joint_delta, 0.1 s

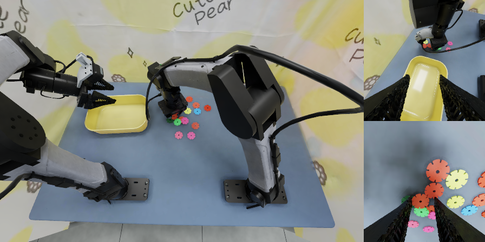R joints 43 126 93 -57 0 13, 299 54 15, 0 0 -100, 50 -87 0, 44. L joints 31 96 76 -81 46 105, 285 259 174, 24 -70 -67, -94 -34 1, 59. Camera -9 7 561, 45 2 -89, 2 -100 -1

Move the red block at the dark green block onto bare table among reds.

R509513485483499508491
